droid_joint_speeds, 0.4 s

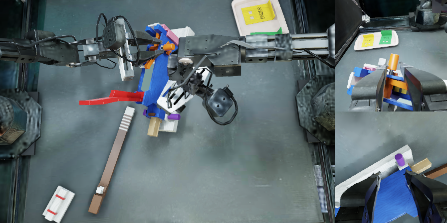R joints -6 16 -4 11 79 -146, 9 -30 136, -18 -1 -98, -74 66 13, 34. L joints 26 5 48 24 -45 -10, 151 20 153, 15 -97 -20, -99 -14 -7, 15. Camera -199 8 874, 24 0 -97, -4 -100 -1

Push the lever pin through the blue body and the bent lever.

[0.15, 0.09, -0.08, -0.19, -0.02, -0.32, 0.44, -0.01, 0.01, 0.01, -0.02, -0.01, 0.01, 0.74]
